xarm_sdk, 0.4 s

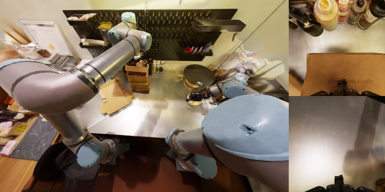R 402 -327 139, -1 59 -81, 8 80 59, 0. L 658 126 274, 1 0 -100, -8 -100 0, 1. Camera 76 1 748, 49 5 -87, 7 -100 -2
right.set_servo_cartesian([402.5, -326.9, 138.8, 143.9, -3.1, 176.5])
right.set_gripper_position(1)
left.set_servo_cartesian([657.7, 126.5, 274.0, -180.0, -0.4, -4.8])
left.set_gripper_position(5)

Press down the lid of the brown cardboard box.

right.set_servo_cartesian([402.6, -326.9, 138.9, 143.8, -3.1, 176.5])
right.set_gripper_position(0)
left.set_servo_cartesian([645.7, 127.9, 218.1, -180.2, -3.6, -4.8])
left.set_gripper_position(0)
